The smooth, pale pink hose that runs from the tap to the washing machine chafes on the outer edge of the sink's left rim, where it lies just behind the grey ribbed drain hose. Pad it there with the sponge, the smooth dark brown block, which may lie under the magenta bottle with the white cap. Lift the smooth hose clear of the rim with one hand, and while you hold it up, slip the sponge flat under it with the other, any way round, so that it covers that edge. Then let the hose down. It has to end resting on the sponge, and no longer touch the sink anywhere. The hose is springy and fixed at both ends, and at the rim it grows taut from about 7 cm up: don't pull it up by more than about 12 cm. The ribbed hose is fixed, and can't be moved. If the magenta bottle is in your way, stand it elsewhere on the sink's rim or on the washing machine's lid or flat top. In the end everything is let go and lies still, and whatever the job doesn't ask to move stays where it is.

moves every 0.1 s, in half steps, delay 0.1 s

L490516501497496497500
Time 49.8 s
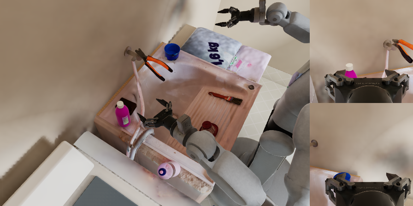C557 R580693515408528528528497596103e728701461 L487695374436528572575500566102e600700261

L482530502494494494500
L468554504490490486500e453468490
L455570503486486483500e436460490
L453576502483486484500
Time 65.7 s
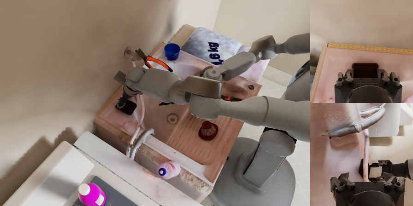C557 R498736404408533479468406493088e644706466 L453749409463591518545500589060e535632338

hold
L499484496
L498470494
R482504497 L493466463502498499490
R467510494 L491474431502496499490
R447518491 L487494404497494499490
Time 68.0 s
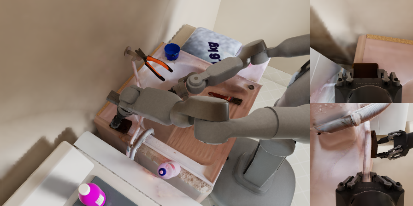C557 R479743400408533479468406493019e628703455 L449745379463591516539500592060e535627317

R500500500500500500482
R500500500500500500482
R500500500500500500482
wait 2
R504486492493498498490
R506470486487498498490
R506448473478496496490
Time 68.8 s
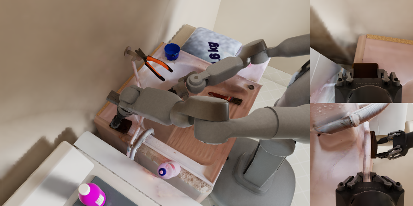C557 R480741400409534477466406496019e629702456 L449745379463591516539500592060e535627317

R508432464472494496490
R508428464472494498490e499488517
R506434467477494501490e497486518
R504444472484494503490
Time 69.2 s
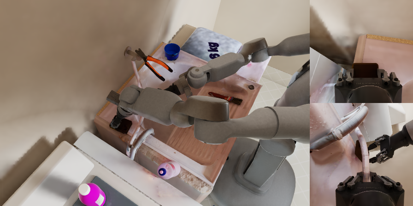C557 R481732396411533469462408512019e630702458 L449745379463591516539500592060e535627317

R504452472486494502490
R501462477490496503490
R500470479495496504490
R500476481
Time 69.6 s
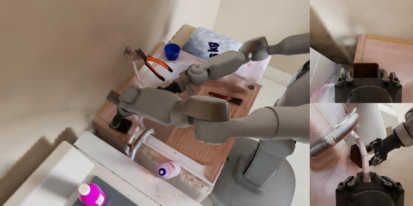C557 R482729395411532466461409516019e630701459 L449745379463591516539500592060e535627317

R500476481
R500476481
R498476482
R499482484
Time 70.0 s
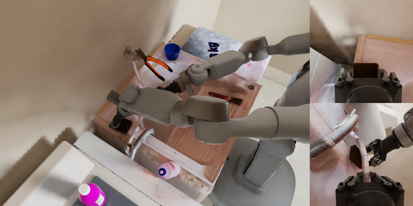C557 R482728394411531466461409517019e630701459 L449745379463591516539500592060e535627317

R500486485
R498488488
R500492492
R500496494
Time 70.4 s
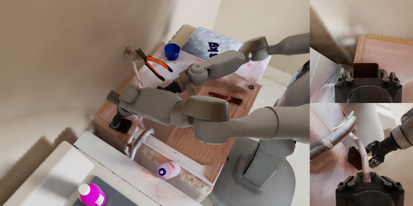C557 R482726393411531465462409517019e630701459 L449745379463591516539500592060e535626317

R500498494
R500498494
R500498494
R500498494
R500498494
R500498494
R500498494
R500498494
R502498493
R503498495
R501498496 L512500492
R501500496 L524502484499500498490
R501500496 L546506473498500494490
R501500496 L557508468498500494490
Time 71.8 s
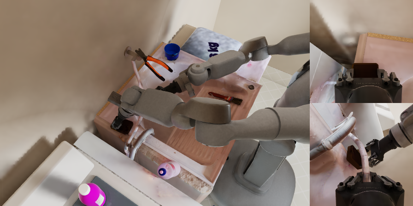C557 R482726393411530465462409517019e629700459 L452745376463592516539500592060e536625313

R501500496e493484513 L552512473
R501500496e492482513 L544516480e508482479
R499516504509500501490 L532516488501500502490e505486490
R498528513515502502490 L521514493
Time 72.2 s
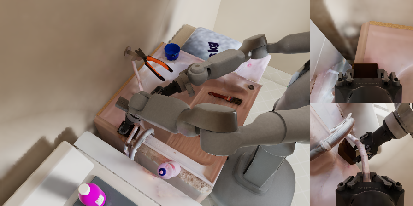C557 R481725392411529465463408516019e628699460 L459746372463592516539500592060e537622308

R494544523521504502490 L516512497
R491552530524506503490 L507506496
R492556534523508501490 L505504496
R493554538523508499490e490488501 L505504496
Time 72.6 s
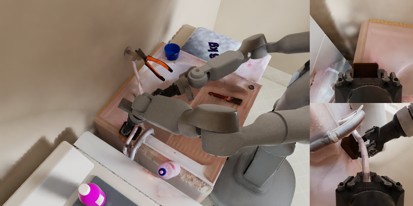C557 R480732395409531471467406504019e627698460 L461747372463591516539500592060e538621307

R492546536519506500490e490486503 L506504498
R494542535515506500490 L506504498
R497534532510506497490 L504502499
R499526530507506496490
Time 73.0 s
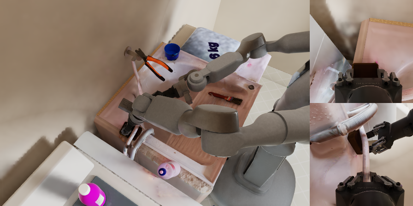C557 R479735396409531474468405497019e625696460 L461748371463592516539500592060e538622307

R498524528505506496490
R500524527505506496490
R500524527503504497490
R500522527503504497490
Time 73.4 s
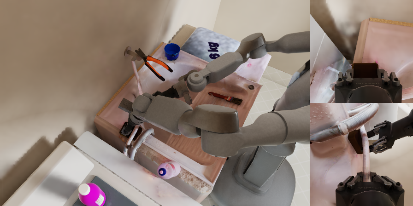C557 R479736396409532475468405496019e625696459 L461748371463592516539500592060e538622307

R499520525503504497490
R501516523
R500512519
R500508515
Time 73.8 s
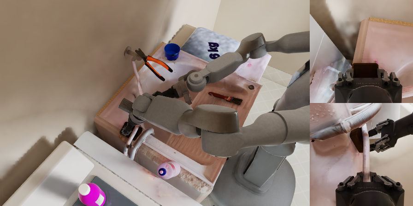C557 R479738397409533475467406496019e625696459 L461748371463592516539500592060e538622307

R500504513
R499502509
R498502507
R500500506
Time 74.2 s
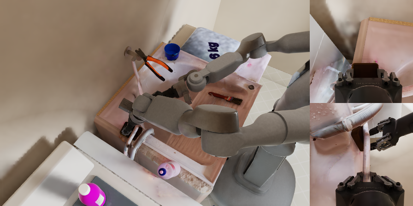C557 R479738398409533476467406496019e625696460 L462748371463592516539500592060e538622307

R499500504
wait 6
R499498503501502502537 L497500499501500502530
R499498503501502502537 L497500499501500502530
R501498491498498501531 L500500500500500500526
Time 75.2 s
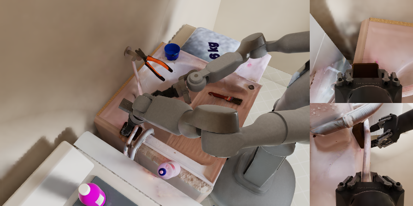C557 R479739402408534479467406495042e626696460 L461748371462591515538500592081e538622307

R501494477498496501512 L504500505502502499509
R500492481 L504500505
R502494487
R502498493
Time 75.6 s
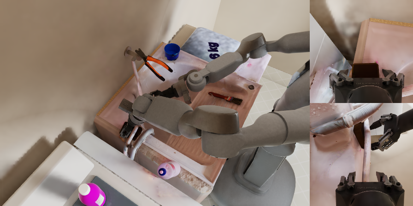C557 R479738400408533478467406495054e626696460 L461748371463591516539500592089e538621306

hold
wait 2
R520494502 L506484498
R538486507 L513468496
R564478518 L523444493
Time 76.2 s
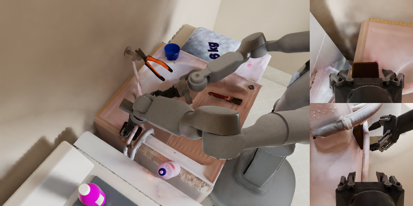C557 R482737400408533478467406496054e629697463 L462744371462591516539500592089e539619303

R581472519 L534430489
R580472515 L537422491
R570474510 L537426493
R552480507 L531440492e527462473
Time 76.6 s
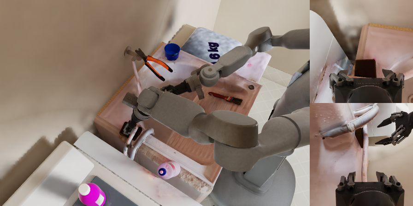C557 R497732404408533478467406496054e638696472 L468729368462591516539500592089e544613295

R540486507 L527450494e524464482
R521494502 L521464493
R507500502 L516472497
L510488497
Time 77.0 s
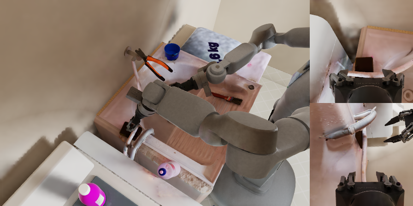C557 R502729405408533477467406496054e643696476 L472721366462591516539500592089e548608291

L504496499
hold
hold
hold
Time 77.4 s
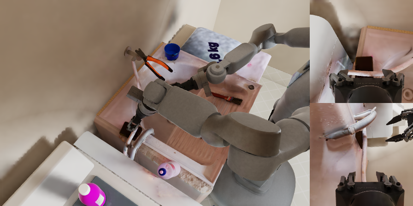C557 R502730405408533477467406496054e643696476 L472720366462591516539500592089e548607290

hold
hold
hold
hold
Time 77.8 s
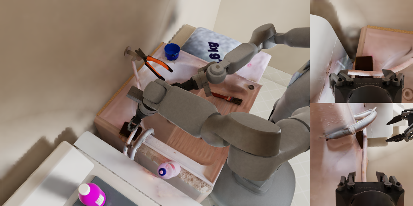C557 R502730405408533477467406496054e643696476 L472720366463591516539499592089e548607290

hold
hold
hold
hold
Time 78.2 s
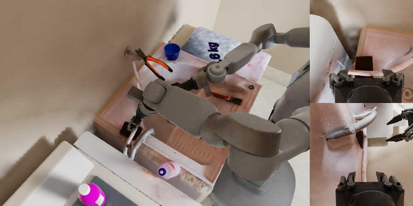C557 R502730405408533477467406495054e643696476 L472720366463591516539499592089e548607290

hold
hold
hold
hold
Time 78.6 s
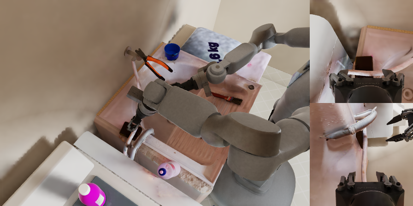C557 R502730405408533477467406495054e643696476 L472720366463591516539499592089e548607290

done
